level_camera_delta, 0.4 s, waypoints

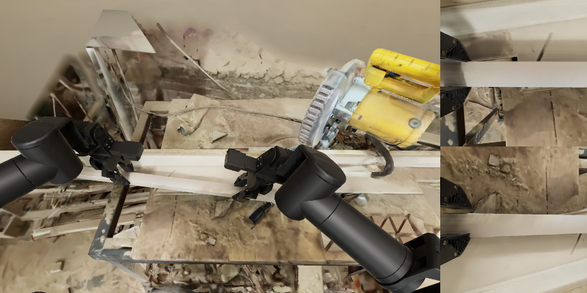R 55 620 335, -41 90 16, 14 -11 98, 34. L -314 620 385, 10 99 9, -14 11 -98, 34. Camera 749, 0 77 64, 100 0 0

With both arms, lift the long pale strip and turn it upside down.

R500488499505500499486 L500487499506500499486
